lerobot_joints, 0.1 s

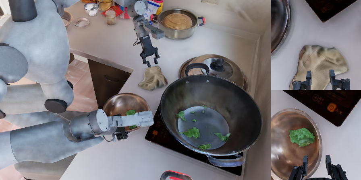R joints 41 89 -47 -117 122 56 -12, 371 -235 118, 28 48 -83, 30 -87 -40, 34. L joints -84 61 89 -109 -81 51 -6, 456 142 109, 37 -44 -82, -76 -65 0, 35. Camera 444 -628 800, -6 65 -76, 100 10 1
{"right_j1.pos": 40.9, "right_j2.pos": 88.9, "right_j3.pos": -46.5, "right_j4.pos": -116.7, "right_j5.pos": 121.8, "right_j6.pos": 55.7, "right_j7.pos": -11.7, "right_grip.pos": 49, "left_j1.pos": -83.6, "left_j2.pos": 61.5, "left_j3.pos": 88.9, "left_j4.pos": -109.1, "left_j5.pos": -80.9, "left_j6.pos": 51.5, "left_j7.pos": -6.3, "left_grip.pos": 49}

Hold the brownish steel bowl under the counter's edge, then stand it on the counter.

{"done": true}
